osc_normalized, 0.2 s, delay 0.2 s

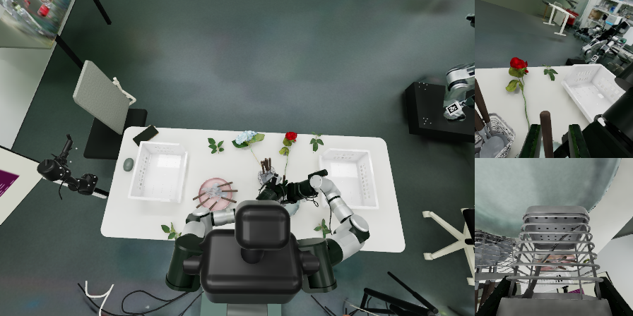R 305 -215 141, -9 66 -75, -96 15 25, 78. L 360 -194 232, 71 -63 -31, -52 -77 36, 26. Camera 49 44 1434, 35 0 -94, 1 -100 0

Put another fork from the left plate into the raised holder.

[0.000, 0.000, 0.000, 0.000, 0.000, 0.000, 0.15, -0.089, 0.176, 0.015, 0.124, 0.072, -0.215, 0.40]
